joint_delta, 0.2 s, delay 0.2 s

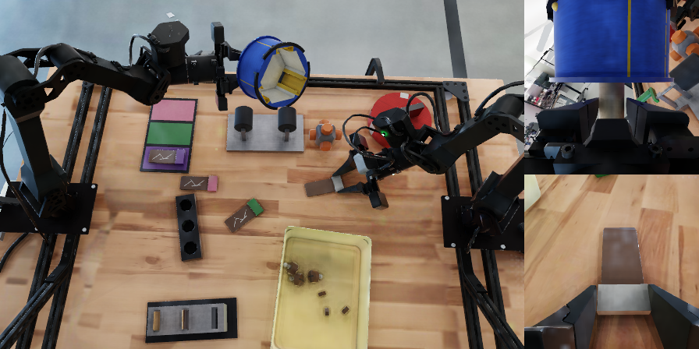R joints -38 99 17 32 -39 -38, 89 -171 13, -19 77 -60, 97 25 1, 37. L joints 46 112 52 49 31 -119, 297 40 167, 24 -96 -16, -59 -1 -81, 30. Camera -232 -10 863, 37 3 -93, 4 -100 -1

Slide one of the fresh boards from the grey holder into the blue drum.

R555279570225631572463 L500500500500500500470
